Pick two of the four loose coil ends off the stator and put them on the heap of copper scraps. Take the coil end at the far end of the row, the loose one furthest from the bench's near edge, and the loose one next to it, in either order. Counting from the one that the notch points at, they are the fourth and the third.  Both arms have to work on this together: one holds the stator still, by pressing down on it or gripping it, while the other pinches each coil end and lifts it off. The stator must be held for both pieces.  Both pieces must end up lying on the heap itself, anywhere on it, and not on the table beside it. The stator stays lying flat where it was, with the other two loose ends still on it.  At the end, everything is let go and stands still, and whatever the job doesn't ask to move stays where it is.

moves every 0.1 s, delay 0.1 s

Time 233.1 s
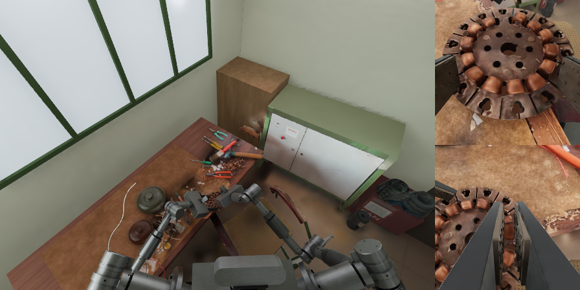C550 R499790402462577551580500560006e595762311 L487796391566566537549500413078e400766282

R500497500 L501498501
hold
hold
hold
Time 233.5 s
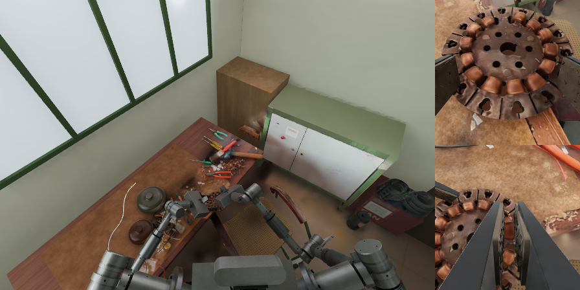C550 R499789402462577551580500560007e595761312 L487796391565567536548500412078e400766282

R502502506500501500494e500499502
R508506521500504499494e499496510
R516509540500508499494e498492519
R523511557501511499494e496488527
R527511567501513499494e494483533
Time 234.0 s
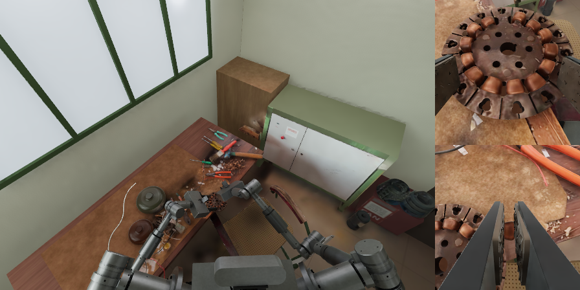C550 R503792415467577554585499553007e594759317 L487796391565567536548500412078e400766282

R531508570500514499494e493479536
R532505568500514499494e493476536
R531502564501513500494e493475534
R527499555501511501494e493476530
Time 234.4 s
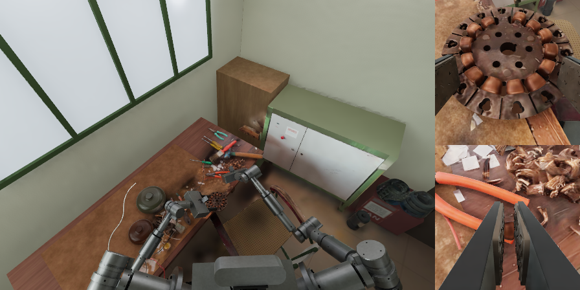C550 R515796444480578560594498534003e591750331 L487796391565567536548500412078e400766282

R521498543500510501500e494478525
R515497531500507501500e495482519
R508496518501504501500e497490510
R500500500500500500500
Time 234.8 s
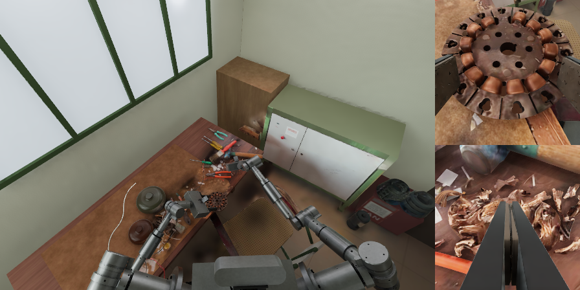C550 R524795462487577563598500521000e588742341 L487796391565567536548500412078e400766282

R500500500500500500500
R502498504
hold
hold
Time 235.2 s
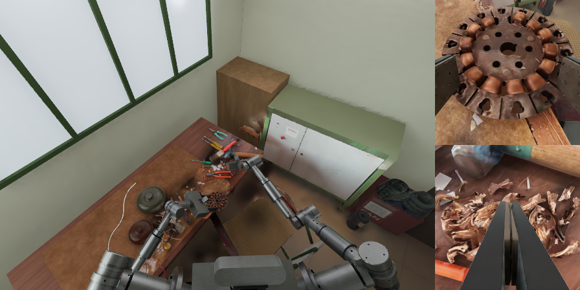C550 R524796462487577562598500521000e588742341 L487796391565567536548500412078e400766282

hold
R497500495501501500523
R494501489502502500523
R494501488502503500511
R494502487
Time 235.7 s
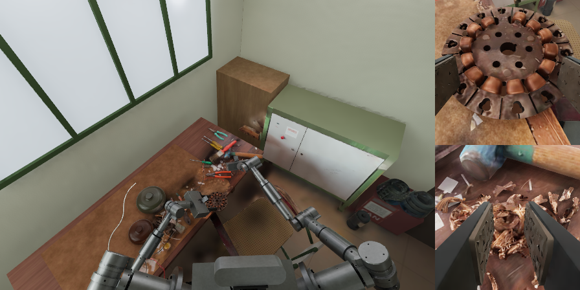C550 R523795459489575565599500517023e588744339 L487796391565567536548500412078e400766282

R494502488501502500500
R494502489502503500500
R496502492
R496501493501501500500
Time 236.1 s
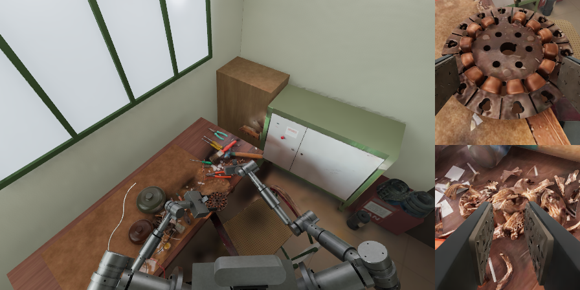C550 R520796455491574567599500514023e587746335 L487796391565567536548500412078e400766282

R496501492
R497502492501502500500
R497501493e493503491
R497501494e493503491
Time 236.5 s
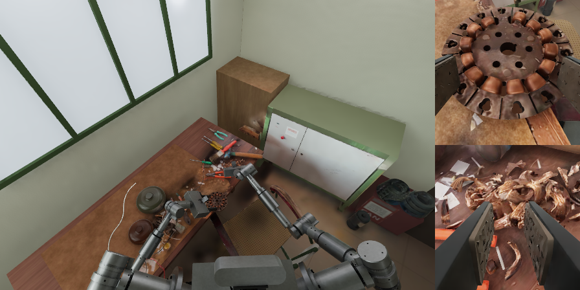C550 R519796452492573568599499512023e586748333 L487796391565567536548500412078e400766282

R497502494500501500500
R497501495501502500500
R497500496
R499501497
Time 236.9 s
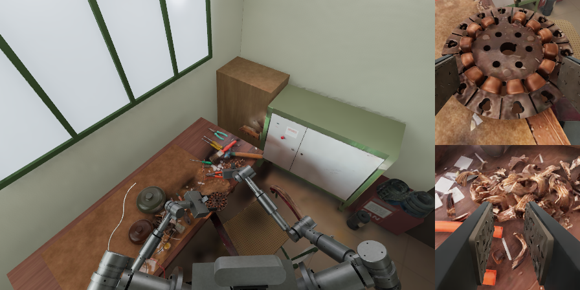C550 R518796450493572569599500510023e584749330 L487796391565567536548500412078e400766282

R499501497
R498501497500501500500
R498501497
R499501496501501500500
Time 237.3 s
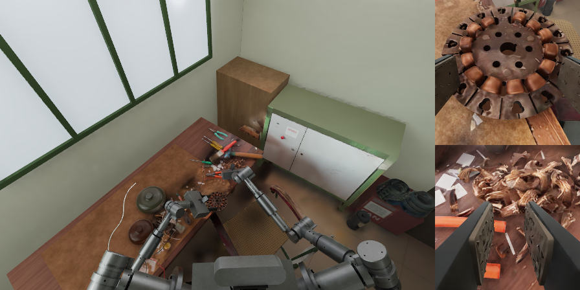C550 R517797449494572569600500509023e583749329 L487796391565567536548500412078e400766282

R499502496
R498502496
R498501497
R499501498501501500500
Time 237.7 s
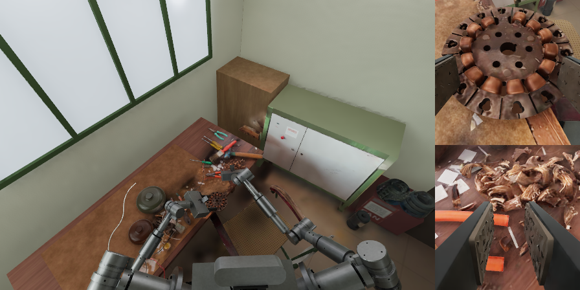C550 R517797447494572570600500509023e583750328 L487796391565567536548500412078e400766282

R499502498
R499503497
R499502498
hold
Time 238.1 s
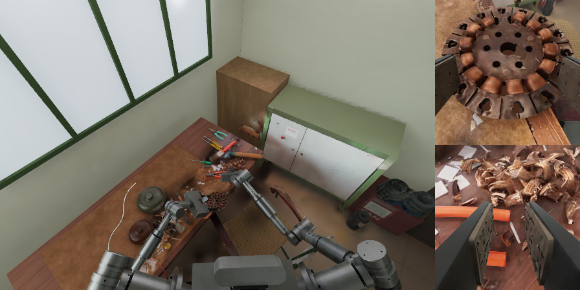C550 R517798446495571570600499508023e583750327 L487796391565567536548500412078e400766282

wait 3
R499501499
R499502498
R499502498
R499503498
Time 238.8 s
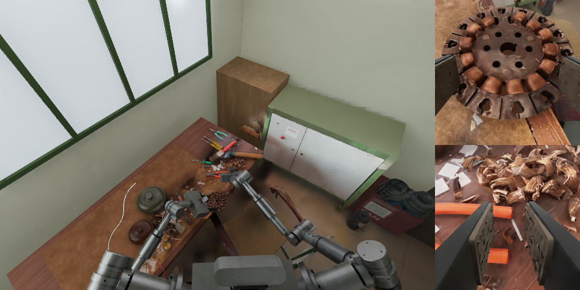C550 R516799445495571570600499508023e583751326 L487796391565567536548500412078e400766282

R499504498
R500503499
R500503499
R500504499
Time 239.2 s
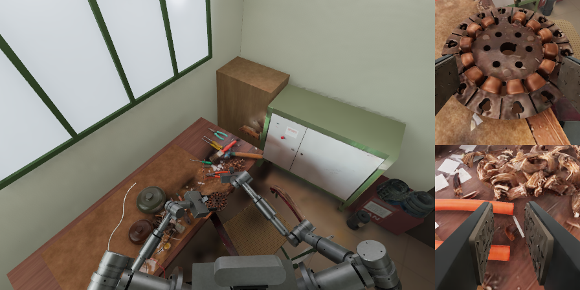C550 R516800445495571570600500508023e583751326 L487796391565567536548500412078e400766282

R500503499
hold
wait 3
R500500500500500500494
R500500500500500500494
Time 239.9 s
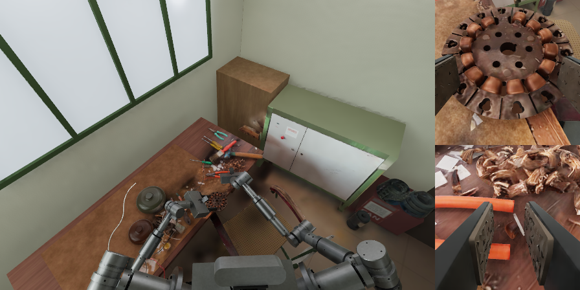C550 R516800445495571570600499508021e583751325 L487796391565567536548500412078e400766282

R500500500500500500490
R500500500500500500491
R500500500500500500494
R500500500500500500495
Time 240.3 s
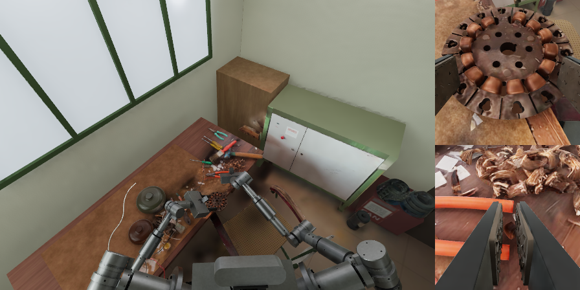C550 R516800445495571570600499508009e583751325 L487796391565567536548500412078e400766282

R500501500500500500495
R500500500500500500495
R500500500500500500504
hold
hold
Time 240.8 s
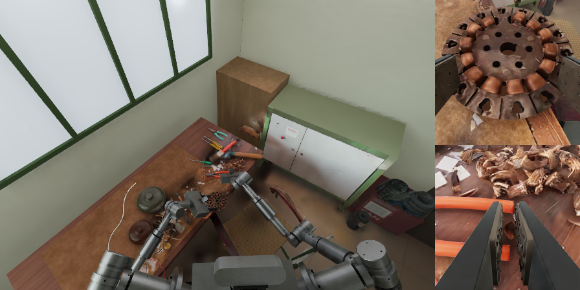C550 R516800445495571571600499508009e583751325 L487796391565567536548500412078e400766282

R500494500
R500488500
R500489500
R500489500
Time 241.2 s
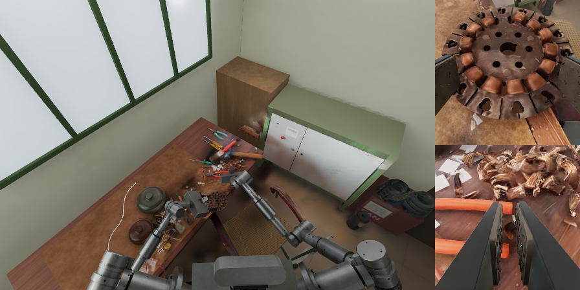C550 R516798444495571570600499508009e583751325 L487796391565567536548500412078e400766282

R500487500
R500489500
R500495500
hold
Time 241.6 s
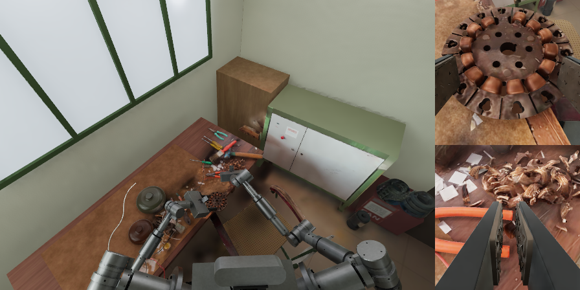C550 R516794444495571570600499508009e583750327 L487796391565567536548500412078e400766282

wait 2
R506502512e502496508
R519506537e506487524
R528505553e509479534
R525500544e508481529
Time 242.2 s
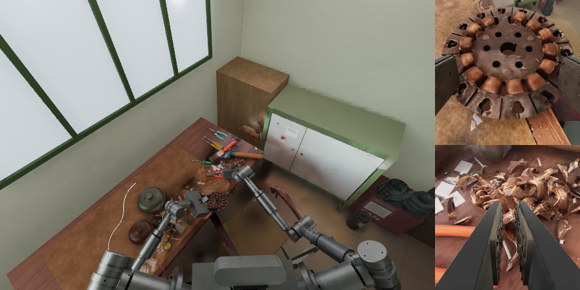C550 R522796457495571570600499508009e584747332 L487796391565567536548500412078e400766282

R512498520e503491513
R502499504
hold
hold
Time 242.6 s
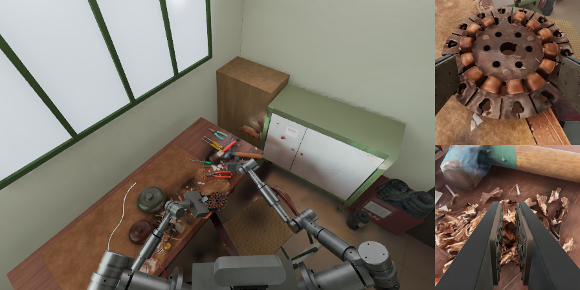C550 R525795463495571570600499508009e585744338 L487796391565567536548500412078e400766282

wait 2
R500502500
R500504500
R500504500
R500504499
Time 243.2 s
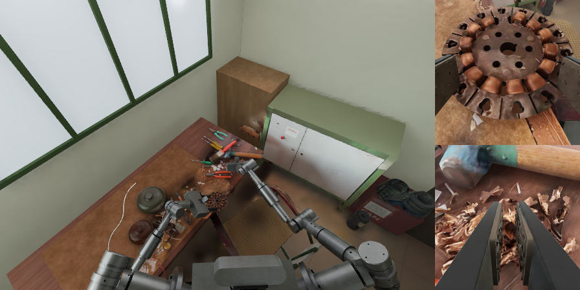C550 R525796463495571570600499508009e585744338 L487796391565567536548500412078e400766282

R500504500
R499503500
hold
hold
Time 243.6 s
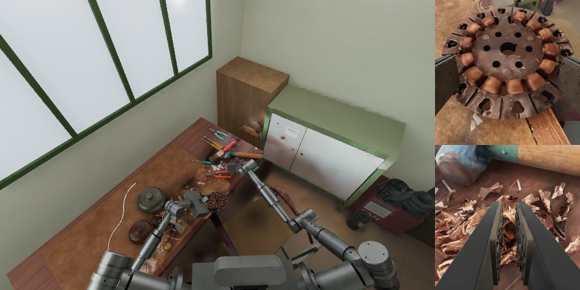C550 R525797463495571570600499508009e585744337 L487796391565567536548500412078e400766282

hold
hold
R500500500500500501520
R500500500500500501520
R500501500500500500507
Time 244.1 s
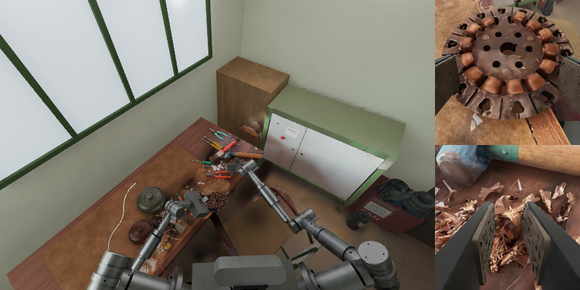C550 R525798463495571570600500508028e585744337 L487796391565567536548500412078e400766282

hold
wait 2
R500494500
R501489500
R500487500
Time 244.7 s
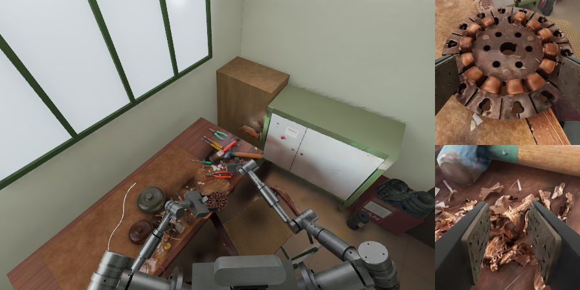C550 R525796462495571570600500508028e585744337 L487796391565567536548500412078e400766282

R500486500
R500486500
R500487500
R500494500
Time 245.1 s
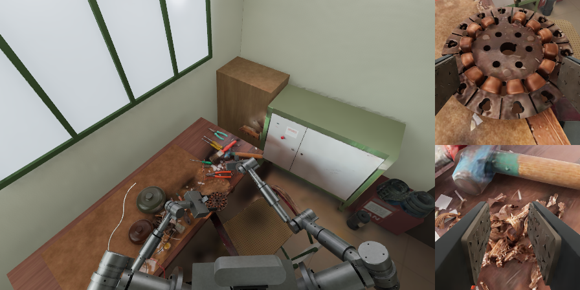C550 R524791462494571570600500508028e585744337 L487796391565567536548500412078e400766282

hold
hold
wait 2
R498501493e500503497
R490506474499499498500e501511487
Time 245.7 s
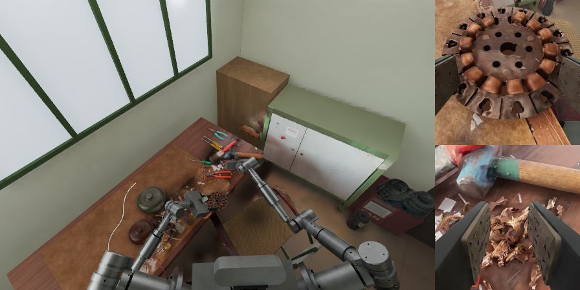C550 R524789462494571571600500508028e585745335 L487796391565567536548500412078e400766282

R480510449498497497500e501521474
R471512426497495497500e502528462
R465509410496494499500e503528455
R463505402496494500500e503526452
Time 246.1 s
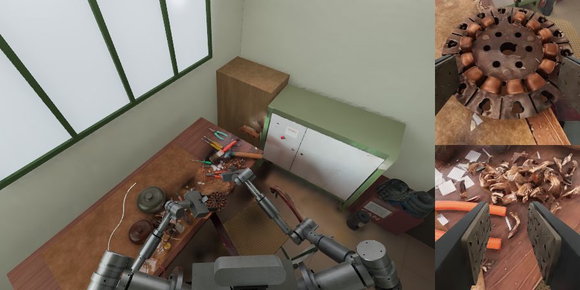C550 R516792437494573568599496513028e587752325 L487796391565567536548500412078e400766282

R466500406496495501500e501520456
R473496422496495502500e501514464
R484496451497497502500e501508477
R494499481e500503491
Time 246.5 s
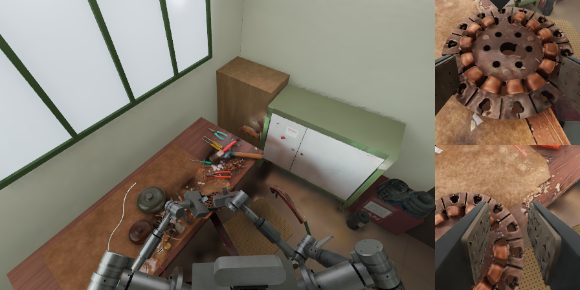C550 R503792401487577563598499521028e588760309 L487796391565567536548500412078e400766282

R499499497
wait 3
R500502500
R500504500
R501505500
